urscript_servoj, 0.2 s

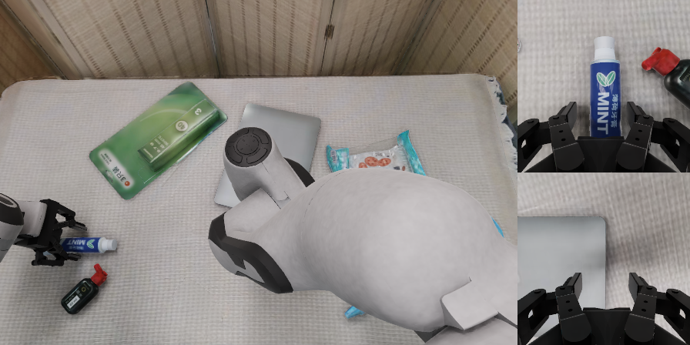R joints 30 10 -1 -143 -8 154 96, 414 -20 77, 5 -5 -100, -97 24 -6, 54. L joints 24 13 7 -148 -34 145 107, 343 418 28, 0 -34 -94, -100 0 0, 58. Camera 152 -39 863, 41 4 -91, 2 -100 -3
servoj([0.5311, 0.1803, -0.0142, -2.5029, -0.1440, 2.6948, 1.6772]) # right
rq_move(93) # right
servoj([0.4170, 0.2250, 0.1250, -2.5871, -0.6013, 2.5340, 1.8699]) # left
rq_move(81) # left

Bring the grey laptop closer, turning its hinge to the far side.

servoj([0.5344, 0.1746, -0.0185, -2.5168, -0.1663, 2.7143, 1.6974]) # right
rq_move(94) # right
servoj([0.4144, 0.1836, 0.1454, -2.5906, -0.5609, 2.5005, 1.8417]) # left
rq_move(82) # left
